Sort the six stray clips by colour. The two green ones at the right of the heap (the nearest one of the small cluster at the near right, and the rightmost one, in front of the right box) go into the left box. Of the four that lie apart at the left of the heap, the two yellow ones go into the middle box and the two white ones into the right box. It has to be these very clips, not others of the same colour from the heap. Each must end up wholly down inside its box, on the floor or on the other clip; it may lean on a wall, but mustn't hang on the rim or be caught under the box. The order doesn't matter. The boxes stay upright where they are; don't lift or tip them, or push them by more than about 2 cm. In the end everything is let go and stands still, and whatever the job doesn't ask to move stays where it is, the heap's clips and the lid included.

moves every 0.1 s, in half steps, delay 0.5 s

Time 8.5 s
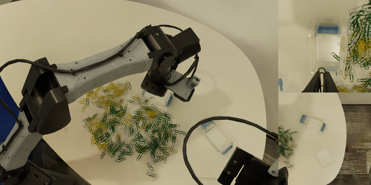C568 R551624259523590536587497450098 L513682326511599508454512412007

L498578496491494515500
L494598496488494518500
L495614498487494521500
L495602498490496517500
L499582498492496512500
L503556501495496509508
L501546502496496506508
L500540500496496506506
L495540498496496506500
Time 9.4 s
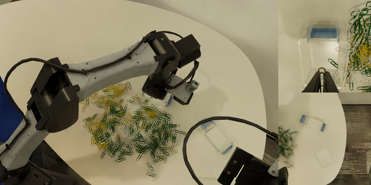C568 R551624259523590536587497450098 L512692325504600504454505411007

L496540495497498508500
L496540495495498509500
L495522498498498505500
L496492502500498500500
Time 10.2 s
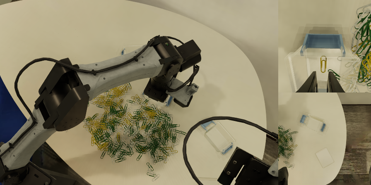C568 R551624259523590536587497450098 L512698326501600502455502411014

L430406476502440484508
L403454469495424494500
L389488466490406498500
L384498471490394498500
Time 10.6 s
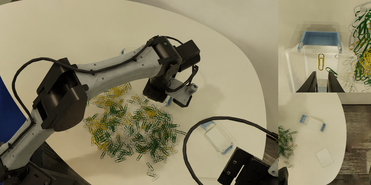C568 R551624259523590536587497450098 L512690325506600505458507410021

L392494474494384492500
L397488476499380487500
L402488476502376484500
L404492477503376483500
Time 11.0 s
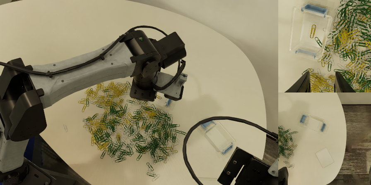C568 R551624259523590536587497450098 L498680319507600506488506401029

L407496478503376481500
L405498479504376479500
L403502480504376474500
L403506478507376471500
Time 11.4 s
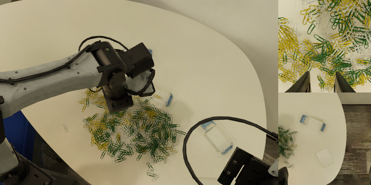C568 R551624259523590536587497450098 L477682311504600504549502413029

L403520478505376472500
L403534478502378475500
L418554484493392490500
L435568487484406503500
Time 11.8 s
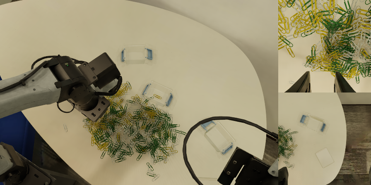C568 R551624259523590536587497450098 L462683306507599507586497450029

L462560497484434509500
L475546502487454510500
L487522506496474506500
L492510506501486502500
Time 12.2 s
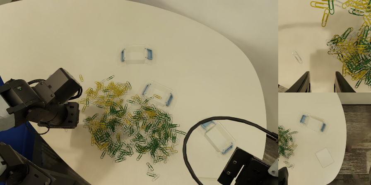C568 R551624259523590536587497450098 L446688300512599512599487507029

L493502503503492501500
L490502502503496503500
L490502502
L490502502
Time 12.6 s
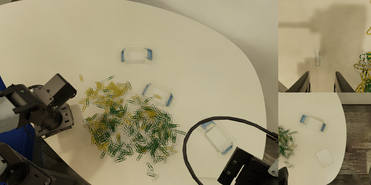C568 R551624259523590536587497450098 L442696299505600504594494534029

L490502502
L490502502
L493500503
L495498504
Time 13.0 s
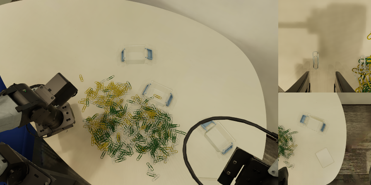C568 R551624259523590536587497450098 L442696299505600504593494537029

hold
hold
hold
hold
